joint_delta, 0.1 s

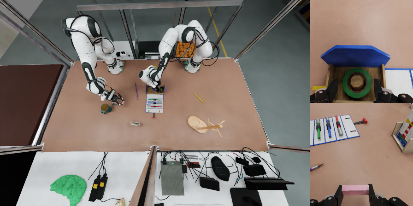R joints 26 16 -21 -138 93 132 -143, 512 -345 88, 25 72 -65, 94 -33 0, 44. L joints -86 46 29 -95 -3 107 -146, 325 85 37, 3 56 -83, 100 -5 0, 62. Camera 859 38 1039, -33 -2 -94, 0 100 -2

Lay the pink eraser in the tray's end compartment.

R500500500500500500500460 L485463508520514455517501
